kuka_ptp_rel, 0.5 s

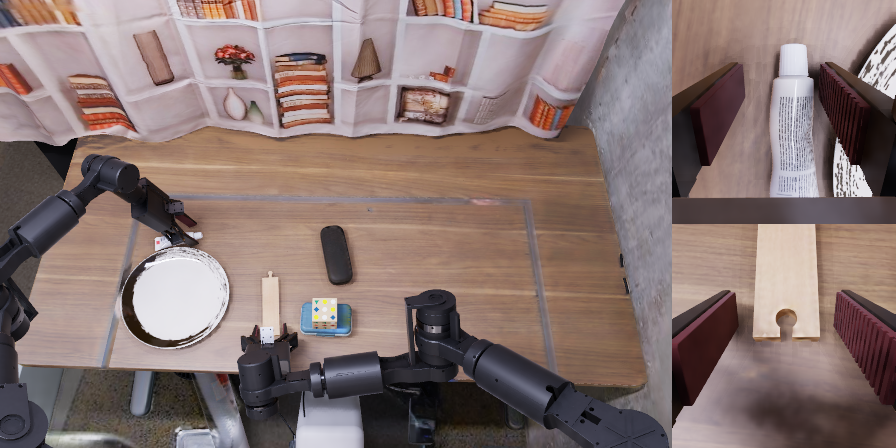R joints -23 115 21 -57 13 88 95, 372 130 21, 63 7 -77, 9 -100 -2, 58. L joints 30 51 -34 -52 -94 66 54, 623 350 23, 8 -33 -94, -98 -20 -1, 47. Camera -41 -15 1340, 47 0 -88, 1 -100 1

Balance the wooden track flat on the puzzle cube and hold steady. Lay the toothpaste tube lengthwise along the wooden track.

R: PTP_REL {A1 -0.06, A2 -0.06, A3 -0.04, A4 -0.05, A5 0.06, A6 -0.05, A7 0.08}
R: GRIP(53.6)
L: PTP_REL {A1 2.04, A2 -2.02, A3 -0.90, A4 -0.84, A5 -0.64, A6 -0.24, A7 1.61}
L: GRIP(42.4)
